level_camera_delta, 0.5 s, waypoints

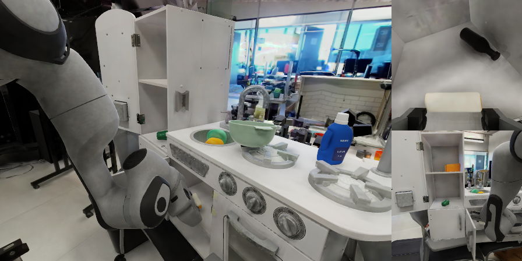R 2 430 531, 50 76 41, 40 22 -89, 52. Camera 484, 1 32 95, 100 -3 0

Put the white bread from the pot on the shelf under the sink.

R537521534506497488498
